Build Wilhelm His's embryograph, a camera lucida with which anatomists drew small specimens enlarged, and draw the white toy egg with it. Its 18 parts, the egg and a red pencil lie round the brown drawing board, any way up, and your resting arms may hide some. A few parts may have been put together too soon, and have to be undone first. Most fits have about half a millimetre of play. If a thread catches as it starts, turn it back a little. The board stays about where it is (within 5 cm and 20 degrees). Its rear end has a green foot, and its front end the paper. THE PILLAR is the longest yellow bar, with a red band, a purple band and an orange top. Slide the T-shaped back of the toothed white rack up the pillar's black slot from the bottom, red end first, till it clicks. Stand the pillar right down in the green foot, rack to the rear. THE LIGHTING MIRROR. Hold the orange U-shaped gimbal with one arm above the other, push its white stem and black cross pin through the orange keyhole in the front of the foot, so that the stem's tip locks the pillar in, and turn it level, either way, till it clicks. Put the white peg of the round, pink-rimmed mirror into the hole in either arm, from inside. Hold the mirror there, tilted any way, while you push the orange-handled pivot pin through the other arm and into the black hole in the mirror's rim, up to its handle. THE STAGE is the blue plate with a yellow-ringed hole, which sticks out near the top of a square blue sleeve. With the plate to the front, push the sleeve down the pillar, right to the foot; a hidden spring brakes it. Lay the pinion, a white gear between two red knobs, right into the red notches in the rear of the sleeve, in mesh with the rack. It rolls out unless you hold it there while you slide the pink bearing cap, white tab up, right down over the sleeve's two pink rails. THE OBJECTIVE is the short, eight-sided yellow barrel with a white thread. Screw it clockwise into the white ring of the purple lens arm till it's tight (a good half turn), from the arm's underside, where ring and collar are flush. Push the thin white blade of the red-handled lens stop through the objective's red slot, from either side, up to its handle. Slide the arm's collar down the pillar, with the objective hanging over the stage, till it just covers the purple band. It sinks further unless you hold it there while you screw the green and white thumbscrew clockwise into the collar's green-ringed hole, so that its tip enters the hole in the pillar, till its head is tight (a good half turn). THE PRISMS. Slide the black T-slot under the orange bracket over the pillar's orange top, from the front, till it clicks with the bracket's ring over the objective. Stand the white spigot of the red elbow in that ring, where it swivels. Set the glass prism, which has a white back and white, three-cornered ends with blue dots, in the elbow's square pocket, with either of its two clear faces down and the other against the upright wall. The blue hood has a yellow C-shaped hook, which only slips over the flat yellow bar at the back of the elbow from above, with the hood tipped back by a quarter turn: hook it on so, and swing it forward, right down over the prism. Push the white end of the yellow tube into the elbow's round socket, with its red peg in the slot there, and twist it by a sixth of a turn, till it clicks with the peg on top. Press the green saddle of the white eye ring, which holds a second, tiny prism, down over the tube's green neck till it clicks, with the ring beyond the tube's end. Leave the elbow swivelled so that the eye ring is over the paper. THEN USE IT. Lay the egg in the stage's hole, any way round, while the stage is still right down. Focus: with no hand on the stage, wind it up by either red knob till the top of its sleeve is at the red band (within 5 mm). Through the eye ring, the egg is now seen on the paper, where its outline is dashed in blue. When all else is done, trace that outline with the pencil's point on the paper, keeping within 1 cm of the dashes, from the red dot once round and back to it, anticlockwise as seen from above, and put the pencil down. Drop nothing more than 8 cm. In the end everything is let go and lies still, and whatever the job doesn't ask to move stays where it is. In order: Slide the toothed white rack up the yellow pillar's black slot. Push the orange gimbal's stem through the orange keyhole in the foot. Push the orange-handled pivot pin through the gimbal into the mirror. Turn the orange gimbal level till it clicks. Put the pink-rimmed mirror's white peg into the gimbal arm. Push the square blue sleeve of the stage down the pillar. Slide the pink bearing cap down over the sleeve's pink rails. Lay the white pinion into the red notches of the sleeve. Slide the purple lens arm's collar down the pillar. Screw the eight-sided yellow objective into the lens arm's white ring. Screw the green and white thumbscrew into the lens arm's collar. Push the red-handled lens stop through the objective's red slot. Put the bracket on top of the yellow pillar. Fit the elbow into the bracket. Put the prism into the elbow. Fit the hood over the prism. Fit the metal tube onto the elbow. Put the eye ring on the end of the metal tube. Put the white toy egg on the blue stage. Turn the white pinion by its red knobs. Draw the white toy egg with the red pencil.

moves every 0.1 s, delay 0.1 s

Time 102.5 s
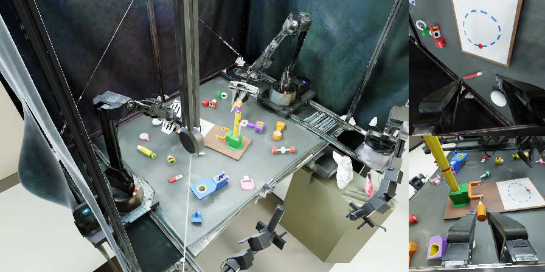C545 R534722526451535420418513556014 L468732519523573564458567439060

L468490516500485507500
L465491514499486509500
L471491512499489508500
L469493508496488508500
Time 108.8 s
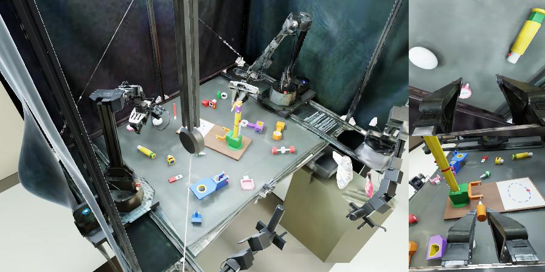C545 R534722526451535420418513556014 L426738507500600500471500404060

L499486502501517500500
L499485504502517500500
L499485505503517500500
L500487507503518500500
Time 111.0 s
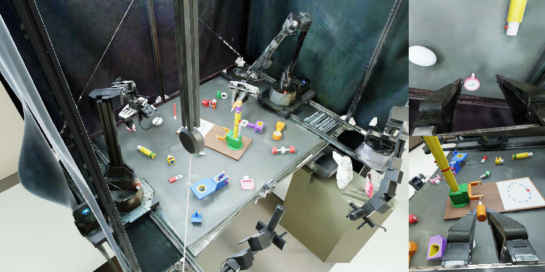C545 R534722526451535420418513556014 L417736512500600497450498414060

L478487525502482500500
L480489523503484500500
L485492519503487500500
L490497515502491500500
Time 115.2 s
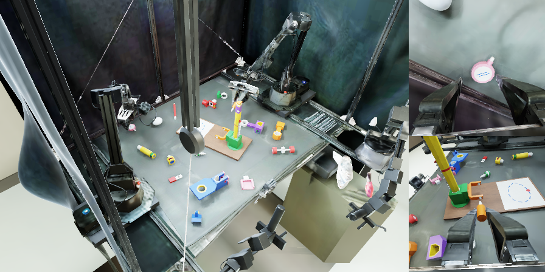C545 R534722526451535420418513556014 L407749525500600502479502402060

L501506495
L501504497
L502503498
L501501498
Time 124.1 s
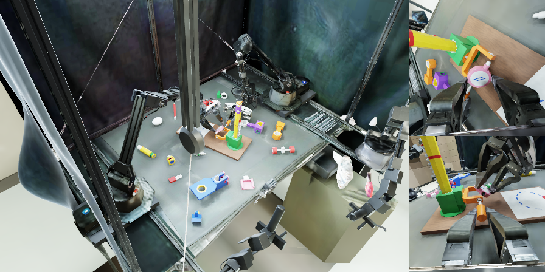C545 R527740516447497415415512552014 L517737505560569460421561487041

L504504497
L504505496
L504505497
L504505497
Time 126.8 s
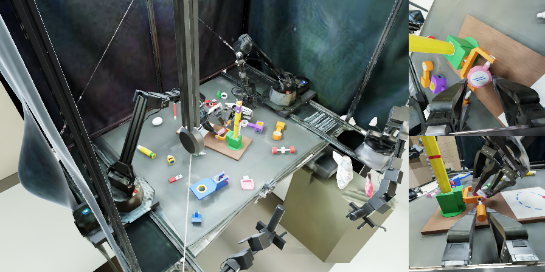C545 R527740516447497415415512552014 L519740503558571460420559489041

L499499500
L498499499500499499490
L497499498
L496499497
L496497495
L497496494
L498496495
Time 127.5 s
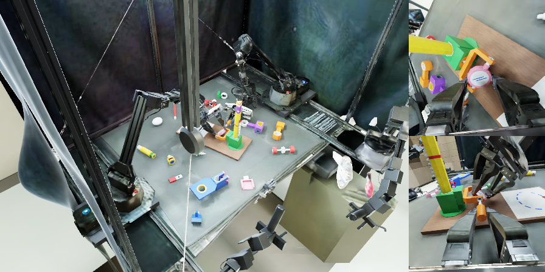C545 R527740516447497415415512552014 L519740503559571461420559487041

L498496496
L498497495
L498497496
L498496496
L498497495
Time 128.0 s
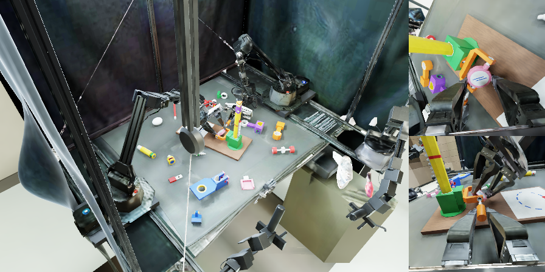C545 R527740516447497415415512552014 L519740503559571461420559487041

L498498496
L498498497
hold
hold
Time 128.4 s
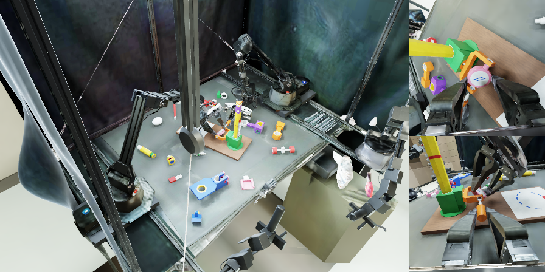C545 R527740516447497415415512552014 L518739501559571461420559488041

hold
hold
R499500497501499500490 L500499501501499499490
R498499494502497500490 L499499502502498499490
R497498492501497500490 L500499503
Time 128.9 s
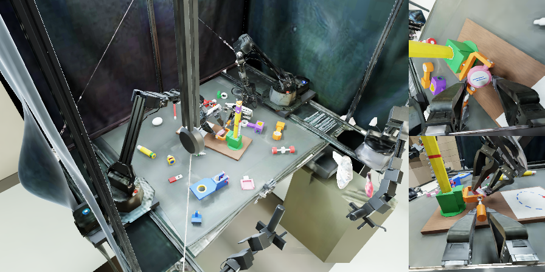C545 R528740516448498415415512552014 L518739501559571461421560488041

R495498491 L500499503
R496498493 L500500502
R495498494 L500500502
R494498494 L500499502
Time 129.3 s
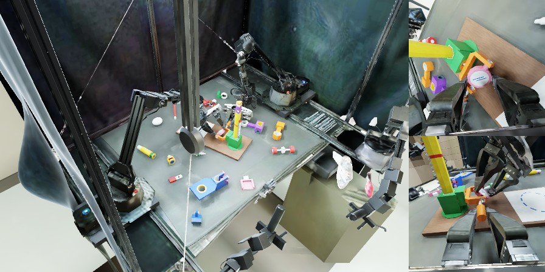C545 R527740513450499414414512550014 L518739501560571462421560488041

R492498493 L500499502
R491498492
R492498493
R493498495
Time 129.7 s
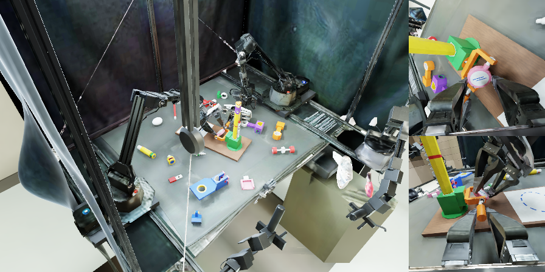C545 R526740512449499414414513550014 L518739501560571463421560487041

R495498496
R495498497
R495498497
R495498497
R495498497
R495498497
R495498497
R495498497
R495498497
R495498497
R495498497
R496497497
R498498497
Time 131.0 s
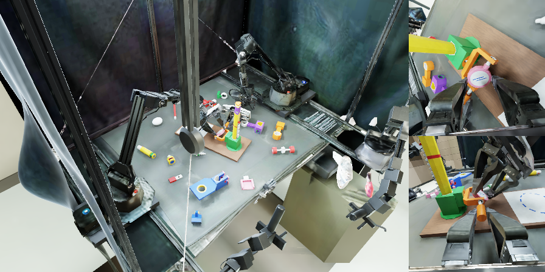C545 R525739512449499414414512550014 L518739502560571463421560488041

hold
hold
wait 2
R501500504499502500490
R502499507498503500490
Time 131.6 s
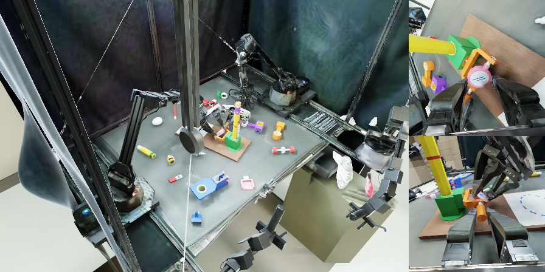C545 R525739511450498414414511550014 L518739502560571463421560488041

R503500509498503499490
R503503508499503498490
R504504508500503498490
R506505509500503498490
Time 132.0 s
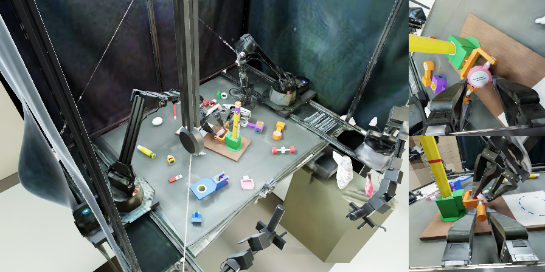C545 R525738512449496414415512551014 L518739502560571463421560488041

R507505509500503498490
R506505507500502498490
R504504504
R503504503
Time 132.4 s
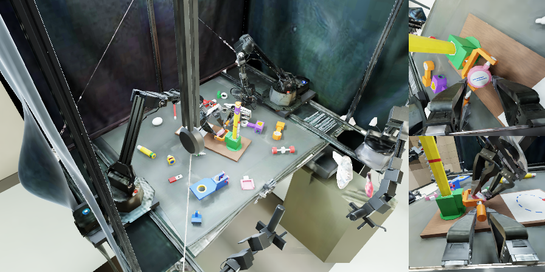C545 R526738514447496415416512552014 L518739502560571463421560488041

R503504503
R503503503
R503503503
R502502501
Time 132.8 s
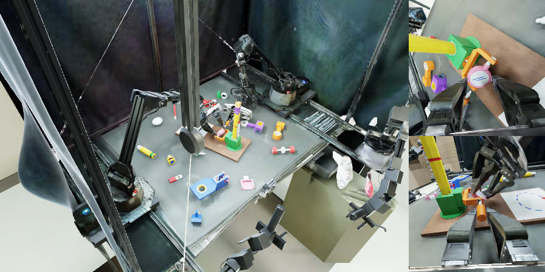C545 R526739514446496416416513553014 L518739502560571463421560488041

hold
hold
hold
R499500497 L500502499498501501490
R499501492 L501502498497503501490
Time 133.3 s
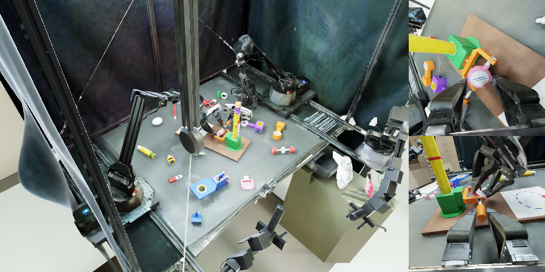C545 R526739514446497416416513553014 L518739502560571463421560488041

R500500493 L501503498497502501490
R500500492 L500504498
R497500493501500499490 L499504499
R495499491 L499504499
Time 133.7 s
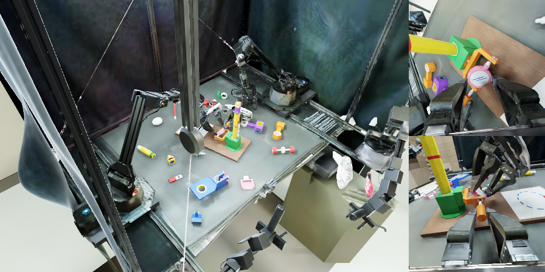C545 R526740513445498416417513554014 L519738502559570460421560489041

R495498490 L499504499
R494497491 L499504500
R493496492 L499502500
R494497493
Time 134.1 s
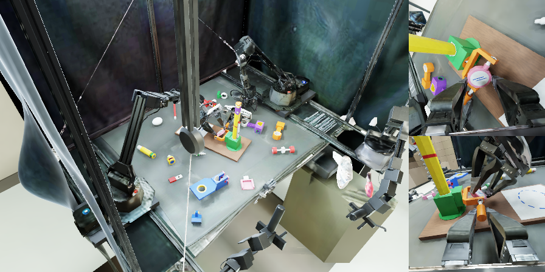C545 R525740511445499417418514555014 L519739501559570460421560488041

R496497494
R497497496
R496497496
R497497496
R497497496
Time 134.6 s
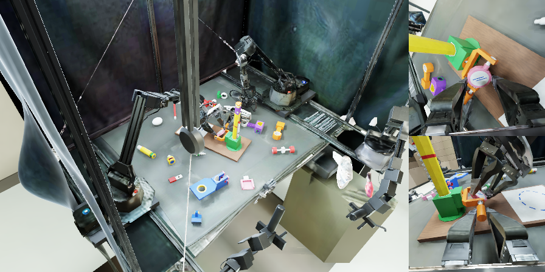C545 R525740511445499417417514555014 L518739501559570460420559488041

R498497497
R498497497
R498498498
R499499498
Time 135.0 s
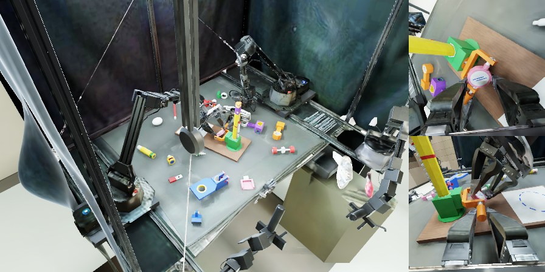C545 R524740510445499416417514554014 L518739501558570459420559488041

R499498498
R499498498
R499498498
R499498498
R499498498
R499498498
R499498498
R499498498
R498499497498499502490
R498499496498499501490
R497500495497498501490
R497500495497498501490
R497500493 L502500502
R498502496
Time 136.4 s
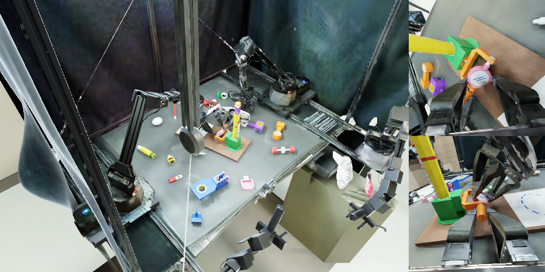C545 R523740509447497415416514552014 L518740501558570459420559488041

R497500495
R496500495 L502499500
R496500496 L502499501
R497499497 L503499501
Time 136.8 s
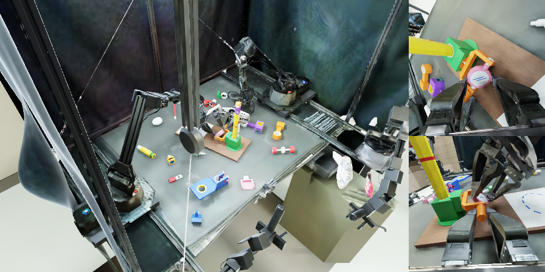C545 R523740508447497415416516552014 L518740501557570458420559488041

R497499497 L503499502
R497499497 L503499502
R497499497 L503499502
R497499497 L503499502
R497499497 L503499502
R497499497 L503499502
R497499497 L503499502
R497499497 L503499502
R497499497 L503499502
R497499497 L503499502
R497499497 L503499502
R496499496 L503499502
R495499495 L503499502
R496499495 L503499502
R496499495 L503499502
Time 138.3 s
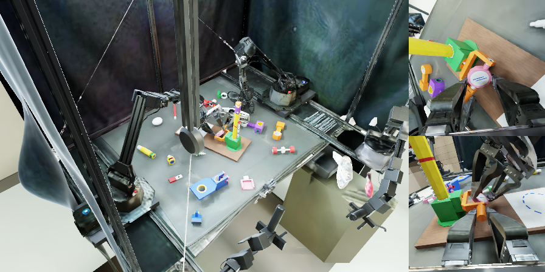C545 R523740508447497415416517552014 L517740500557570458420558488041

R496499496 L504499503
R497500496 L504499503
R497499496 L504499503
R496499496 L504499503
R496499496 L504499503
R497499496 L504499503
R496499496 L504499503
R497500496 L504499503
R497499496 L504499503
R497499496 L504499503
R497499496 L504499503
R498499499500500501514 L504499503502499499514
R499500502500500500511 L504499503502499499511
R498500504500501500508 L504499503502499499508
R497500508500503500500 L501499498
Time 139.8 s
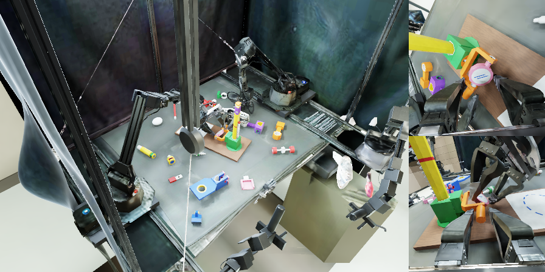C545 R522740507447496415416516552024 L518740502559571460420559488051

R504502520 L501499497
R512503532501502500500 L500499498
R509500526506500505500 L500499498
R504496513509497511500 L499499498
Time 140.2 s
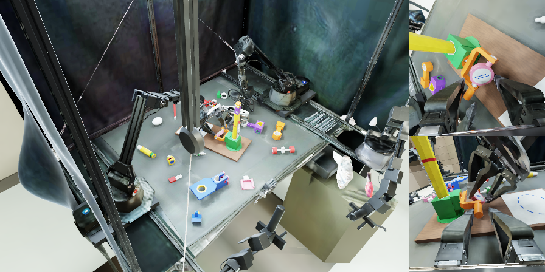C545 R523739513447495415416513552024 L519740502559571460420559488051

R499490495511494515500 L499499498
R494486487512493517500
R489483482512494518500
R487480477511493520500
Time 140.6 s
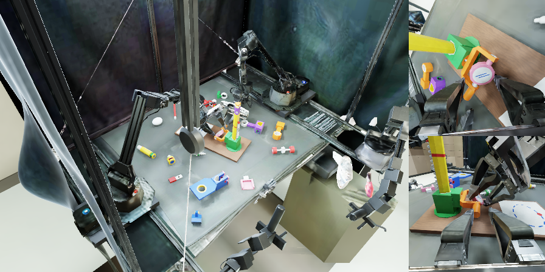C545 R523736512453499412412491547024 L518740501558571460420559488051

R483474476510494522500
R481471479509496522500 L501498501
R486478487505499515500 L501499502
R489482492501500509500 L501502505
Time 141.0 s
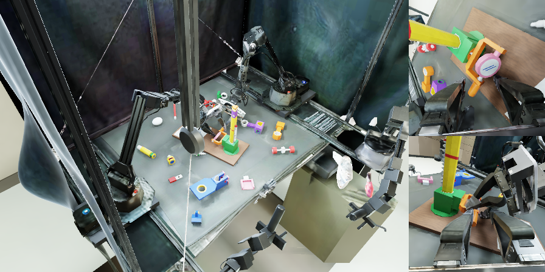C545 R519732506460503408413467537025 L518739500557571458420559491050

R491482493498500507500 L502502506499496500500
R491482493497500507500 L502502506500496500500
R491482493497500506500 L502502506500496500500
R491483494497500506500 L502502506499496500500
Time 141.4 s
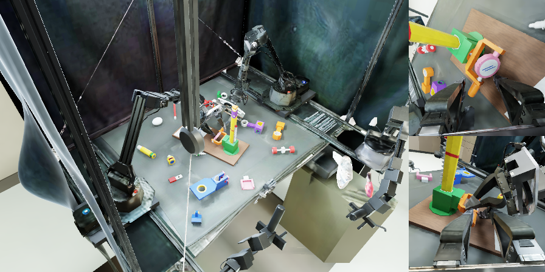C545 R519731505460504408414465536025 L518739499557571458420559492050

R491482494497500506500 L502502507500496500500
R491483494496500506500 L502502507500496500500
R491483494496500506500 L503502507500496500500
R492483494496500506500 L502503507500496500500
R492483494496501506500 L503502507500496500500
R492483494496501506500 L503503507500496500500
R492483494496500506500 L503503507500496500500
R491483495496501505500 L503502507500496500500
R492483494496500505500 L503502507500496500500
R492483494496500505500 L503503507500496500500
R492483494496501505500 L503502507500496500500
R492483494496501505500 L502503506499496500500
R492483494496500505500 L503503507500496500500
R491483494496500506500 L503502507500496500500
R491483495496501505500 L503502507500496500500
R491483495496501505500 L503503507500496500500
R491483495496501505500 L503502507500496500500
R492483494496500505500 L503502507500496500500
R492483494496500505500 L503502507500496500500
R491483495496501505500 L502503508500496500500
R491483495496501505500 L503502507500496500500
R491483495496501505500 L503503507499496500500
R491483495496501505500 L503502507500496500500
R491483495496501505500 L503502508500496500500
R491483495496501505500 L503502507500496500500
R491483495496501505500 L503502507500496500500
R492483494496500505500 L503502507500496500500
R491483495496501505500 L503502507500496500500
R491483495496501505500 L503502507500496500500
R491483495496501505500 L502503508500496500500
R491483495496501505500 L503502507500496500500
R491483495496501505500 L503502507500496500500
R491483495496501505500 L503502507500496500500
R492483494496500505500 L503502507500496500500
R491483495496501505500 L503502507500496500500
R491483495496501505500 L503502507500496500500
R491483495496501505500 L502503508500496500500
R492483494496500505500 L503502507500496500500
R492483494496500505500 L503503507499496500500
R491483495496501505500 L503502507500496500500
R491483495496501505500 L503502507500496500500
R491483495496501505500 L503502507500496500500
R492483494496500505500 L503503507500496500500
R492483494496500505500 L503503507500496500500
R491483495496501505500 L503502507500496500500
R491483495496501505500 L503502507500496500500
R492483494496500505500 L503503507500496500500
R491483495496501505500 L503502507500496500500
R491483495496501505500 L503502507500496500500
R492483494496500505500 L502503508500496500500
R492483494496500505500 L503502507500496500500
R491483495496501505500 L503502507500496500500
R491483495496501505500 L503502507500496500500
R492483494496500505500 L492489509497493501500
R492483494496500505500 L481476511494491503500
R493484495496500505500 L484467492492489508500
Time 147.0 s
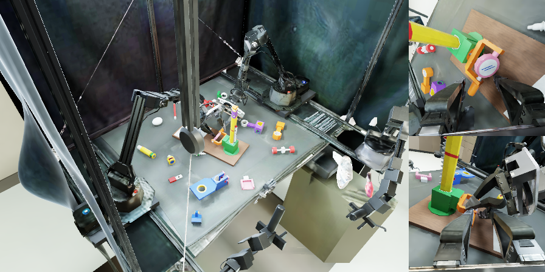C545 R518730505460503408414463536025 L517737499556571457419558489050

R497490496498500503500 L487466479493488512500
L490475467493490513500
R499502503 L495483460493493512500
R498503504 L497492463494495510500
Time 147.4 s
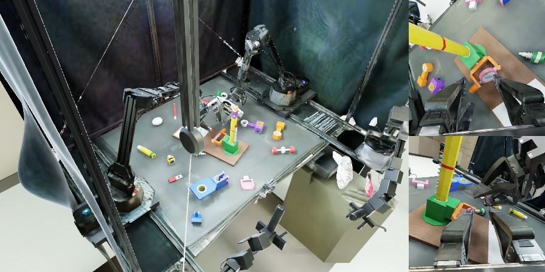C545 R517726503461498408416460537025 L513726492553574458415546472050

R499503503 L495494464495494510500
R499503503 L491494464494493511500
R499502503 L491495468495494510500
R500502502 L490496465495494510500
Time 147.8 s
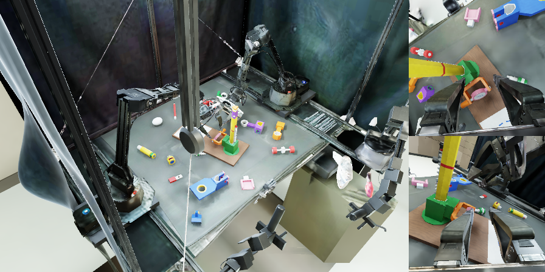C545 R516726503460499408416460537025 L512722479548577458413533463050

L488498463495493511500
L489499466495494510500
L487500466496494510500
L485501465496492511500
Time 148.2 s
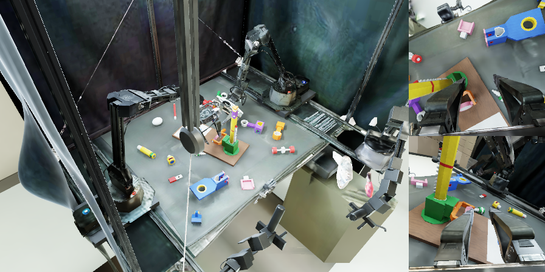C545 R516726503460499408416460537025 L509719467543580457414522454050

L485503468496493511500
L484504467496494510500
L480505466496493511500
L482505469497493510500
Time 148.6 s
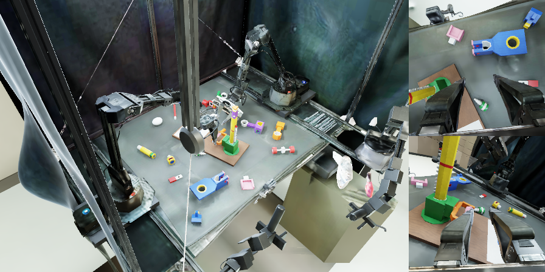C545 R516726503460499408416460537025 L504718455538582458417510445050

L481507469497493510500
L478509467497492511500
L480509470497494510500
L478510471497494510500
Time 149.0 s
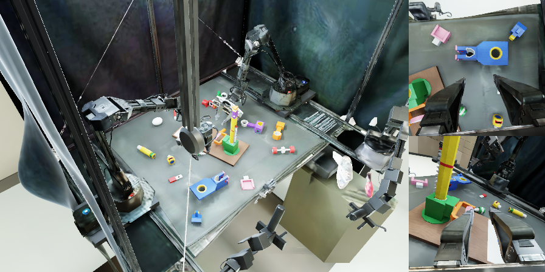C545 R516726503460499408416460537025 L497717444533585459423500436050

L475512470498492511500
L477512473498493510500
L475514473498493510500
L474515475498492510500
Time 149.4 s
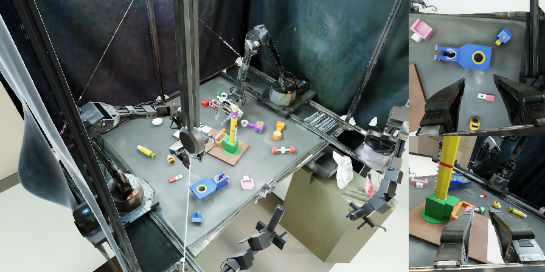C545 R516726503460499408416460537025 L489719433529587461430491429050

L475515478498493510500
L484512486499496507500
L486512489499497507500
L485513490499496507500
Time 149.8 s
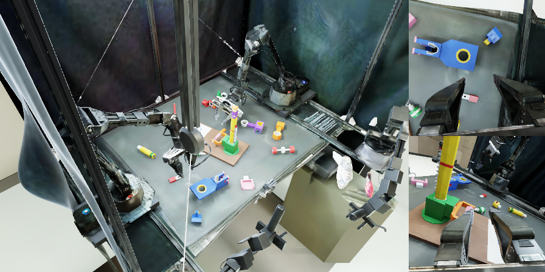C545 R516726503460499408416460537025 L482721427526589462437486424050

L485513490498496507500
L487512492498497506500
L490511494499498505500
L491510495499498505500
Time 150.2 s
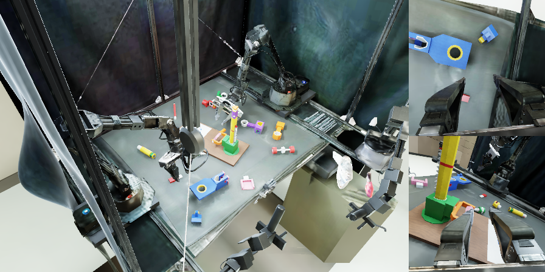C545 R516726503460499408416460537025 L478722423524590463441483421050

L491510495499498505500
L491510495499498505500
L491510495499498505500
L493510497499499505500
